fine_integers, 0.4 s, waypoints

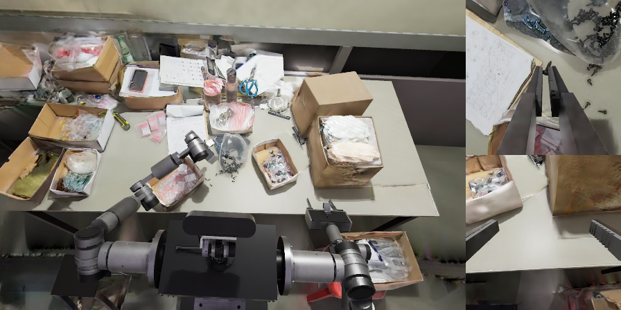R 316 -407 141, 79 -1 -62, -1 -100 0, 92. L 548 107 121, 34 -13 -93, -69 -71 -15, 6. Camera -107 -26 1298, 48 1 -88, 5 -100 2
31568,-40689,14071,28166,-169,13712,9200,54808,10737,12057,-28326,12011,-5734,622

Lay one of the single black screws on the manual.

31662,-40890,14087,28160,-177,13722,9200,56126,11845,12117,-28296,11934,-5898,0
